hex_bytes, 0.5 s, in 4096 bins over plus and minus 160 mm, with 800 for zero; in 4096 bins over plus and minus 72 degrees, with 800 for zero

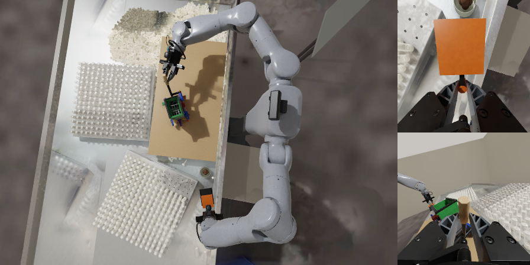R -167 923 331, -35 15 -92, -87 32 38, 18. L 58 1057 -381, 1 100 1, 99 -1 12, 14. Camera 1167, 0 100 7, 100 0 0

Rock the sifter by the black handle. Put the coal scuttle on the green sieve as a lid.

800800800800800800FFFCC995B3988058027B0FFF
